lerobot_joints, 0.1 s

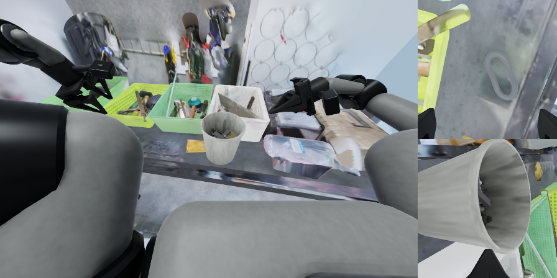R joints -14 75 -1 -121 34 -60 -75, 390 -127 203, -14 87 -47, 27 49 83, 0. L joints -34 125 -21 -121 39 -5 -63, 429 383 205, 26 -22 -94, -96 -11 -24, 63. Torso joints 708. Base. Camera 62 59 424, 70 0 -72, 0 -100 0
{"right_j1.pos": -14.1, "right_j2.pos": 75.2, "right_j3.pos": -1.3, "right_j4.pos": -121.3, "right_j5.pos": 33.6, "right_j6.pos": -60.0, "right_j7.pos": -74.8, "right_grip.pos": 0, "left_j1.pos": -34.2, "left_j2.pos": 124.6, "left_j3.pos": -21.1, "left_j4.pos": -121.4, "left_j5.pos": 39.5, "left_j6.pos": -5.4, "left_j7.pos": -62.9, "left_grip.pos": 70, "t1.pos": 708.0, "forward.pos": 0.0, "left.pos": 0.0, "turn_left.pos": 0.0}

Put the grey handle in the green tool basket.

{"right_j1.pos": -14.1, "right_j2.pos": 75.1, "right_j3.pos": -1.3, "right_j4.pos": -121.3, "right_j5.pos": 33.6, "right_j6.pos": -60.0, "right_j7.pos": -74.8, "right_grip.pos": 0, "left_j1.pos": -34.2, "left_j2.pos": 124.6, "left_j3.pos": -21.1, "left_j4.pos": -121.4, "left_j5.pos": 39.4, "left_j6.pos": -5.4, "left_j7.pos": -62.9, "left_grip.pos": 71, "t1.pos": 708.0, "forward.pos": 8.3, "left.pos": -5.7, "turn_left.pos": 0.1}
